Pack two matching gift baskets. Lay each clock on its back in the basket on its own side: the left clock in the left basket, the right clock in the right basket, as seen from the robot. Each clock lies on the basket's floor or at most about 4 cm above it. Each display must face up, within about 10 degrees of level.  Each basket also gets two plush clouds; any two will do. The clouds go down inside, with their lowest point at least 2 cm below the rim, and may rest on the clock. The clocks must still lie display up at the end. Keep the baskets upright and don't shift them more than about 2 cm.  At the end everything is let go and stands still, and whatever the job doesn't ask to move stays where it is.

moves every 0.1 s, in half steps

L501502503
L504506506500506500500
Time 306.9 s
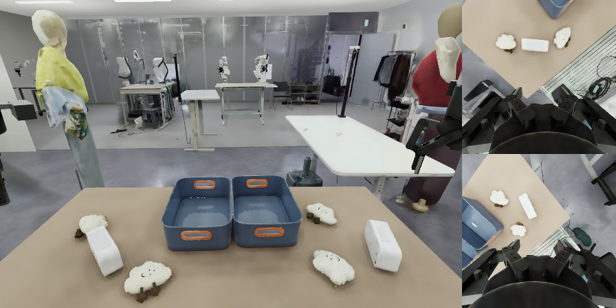C523 R595548339500600502573502432085 L393554341498600495573498431085

L507512514500514500500
L512522523501526498500
L517532531501536498500
L520542539499548497500
L524552545499556497500
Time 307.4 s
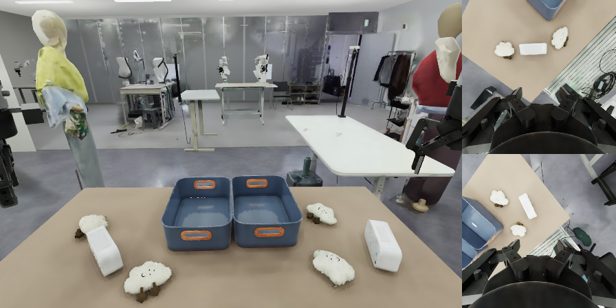C523 R595548339500600502573502432085 L395557345499600496562498422085

L528560551499564497500
L531568554499572497500
L532576557501578498500
L534582558501584498500
L536588559501588498500
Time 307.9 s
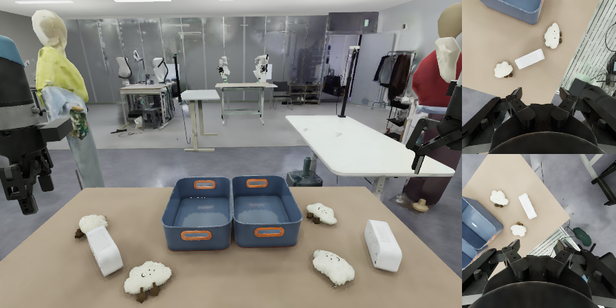C523 R595548339500600502573502432085 L400567354499600497529498404085

L534592558501590498500
L535596556501592498500
L532596553501592498500
L531596550501592498500
L529596545501590498500
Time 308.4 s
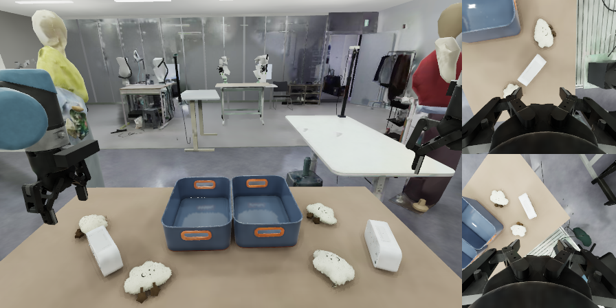C523 R595548339500600502573502432085 L405580363500600499482499402085

L527594540501586498500
L522590535500582500500
L520584530500576500500
L518578525500570500500
L514570519500562500500
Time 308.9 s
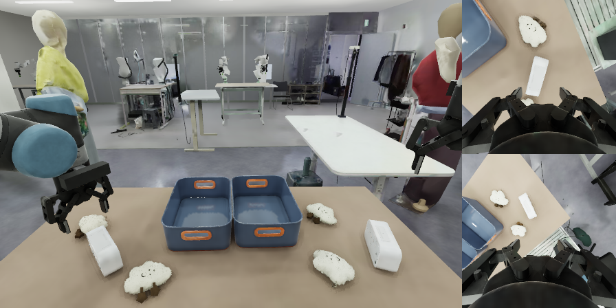C523 R595548339500600502573502432085 L409592369500600500443500418085

L511560515500552500500
L509550510500542500500
L507538505500530500500
L504526502499520502500
L501518498499512502500
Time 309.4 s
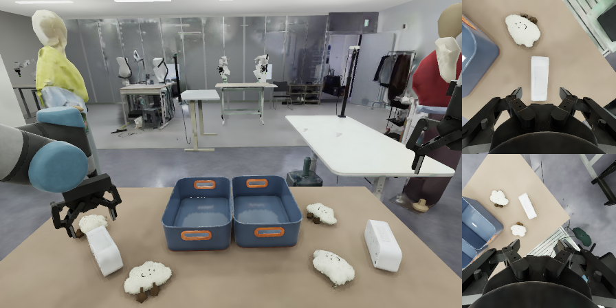C523 R595548339500600502573502432085 L410598371500600501428501431085

L499512497497506501500
L500508496
L500508496
L500506496
L499504497
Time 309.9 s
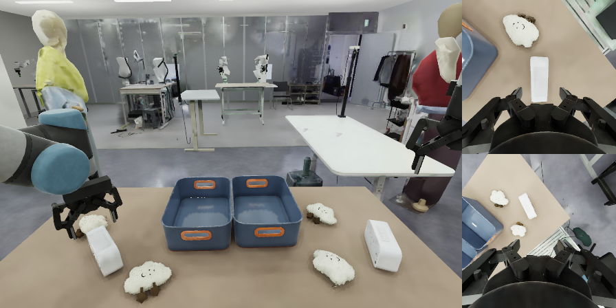C523 R595548339500600502573502432085 L410599371500600500426500432085

hold
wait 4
L503510497
L509520495
L512530492
L517538492
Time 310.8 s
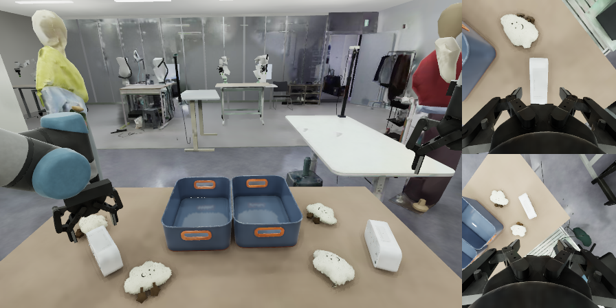C523 R595548339500600502573502432085 L411602370500600499426499432085

L517538492
L514540493
L510542496
L507542499
L504534500
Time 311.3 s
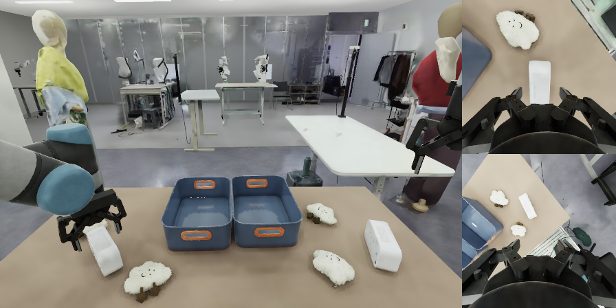C523 R595548339500600502573502432085 L412608369500600499426499432085

L503522499
L502512501
L502506501
L502502501502502501460
L502502501502502501460
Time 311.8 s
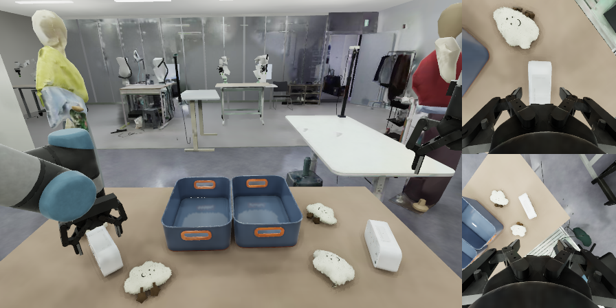C523 R595548339500600502573502432085 L412610369500600499426499432085

L502500501502500501460
hold
L502500501500500500460
L500500500500500500460
L500498500500500500460
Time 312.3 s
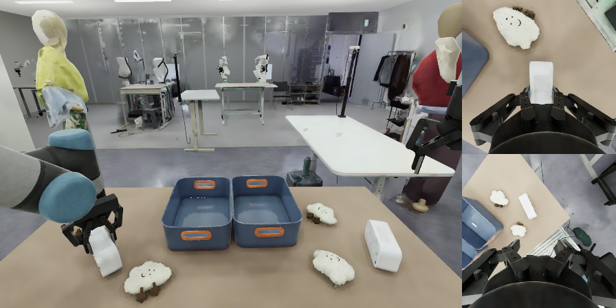C523 R595548339500600502573502432085 L413610369500600500426500433044

L500498500500500500460
L500500500500500500460
L500500500500500500460
L500500500500500500460
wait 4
L500474500
L500448500
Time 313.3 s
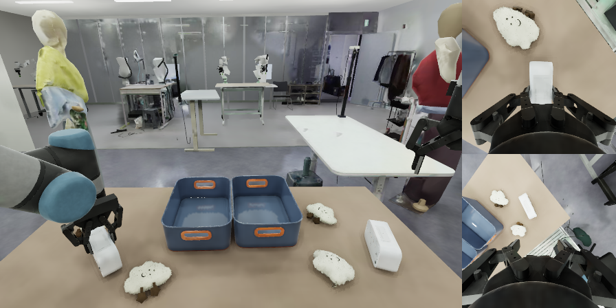C523 R595548339500600502573502432085 L413610369500600500426500433043

L509408508511490494490
L518374519524480489490
L544354540537470483490
L566344559545464480490
L559378551537470483490
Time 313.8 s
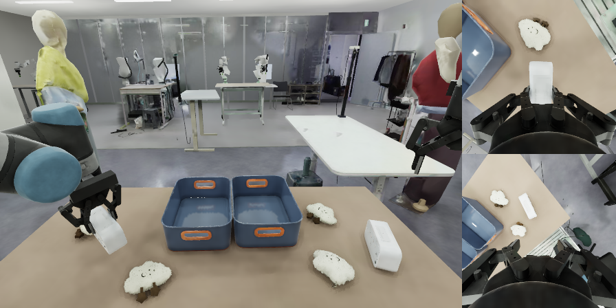C523 R595548339500600502573502432085 L417593372504599512434512426043

L579386566538468481490
L594394577540468482490
L611392592543464479490
L592414576536472482490
L598410581538470481490
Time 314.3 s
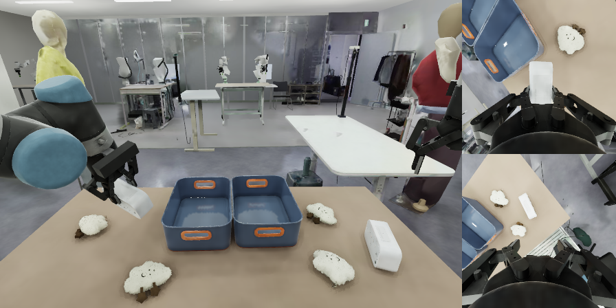C523 R595548339500600502573502432085 L428579382508595532448531421043

L605408586538468481490
L615400597543464479490
L593418578535470484490
L588422574533472484490
L582428567530474485490
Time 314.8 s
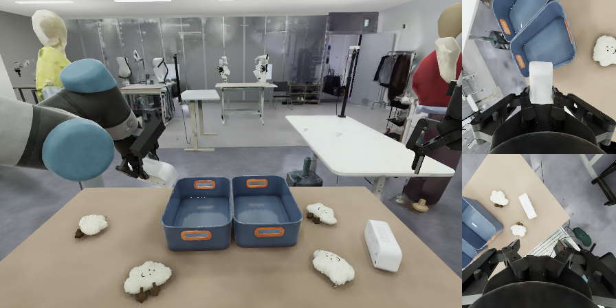C523 R595548339500600502573502432085 L444566396509585552465552422043

L571438558527478488490
L561446550522482490490
L545460537517486492490
L532470527511490494490
L521480517508494497490
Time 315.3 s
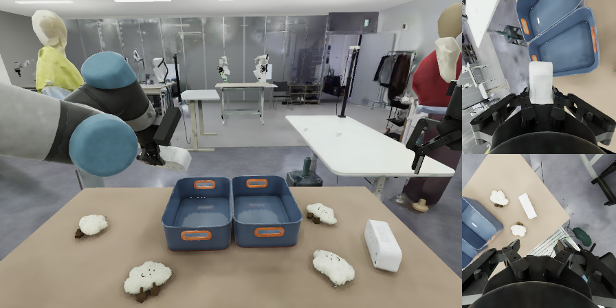C523 R595548339500600502573502432085 L452559402508579561475561425043

L512486512505496498490
L508492508
L505494504
L503494503
L503494503
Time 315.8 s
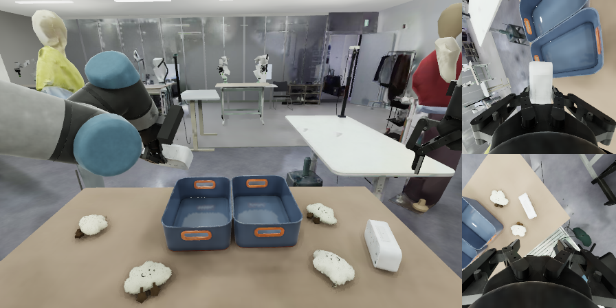C523 R595548339500600502573502432085 L453558403508578563476562426043

L503496503
L502496501
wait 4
L505506504
L518524519505496498490
L538552538510492498490
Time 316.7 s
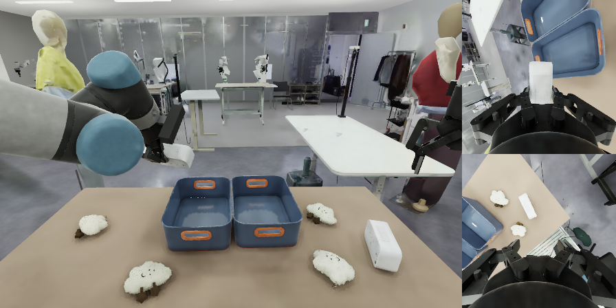C523 R595548339500600502573502432085 L454558404508577563477563426043

L558586559515488495490
L574620572520482493490
L585650577524480490490
L585672575527476488490
L579684564530476486490
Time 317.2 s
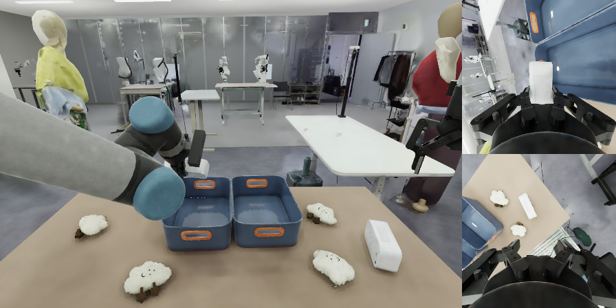C523 R595548339500600502573502432085 L465576415505570572486572432043

L566686550530476486490
L551676534528478486490
L535654521523480488490
L521618511517486490490
L511578505511490494490
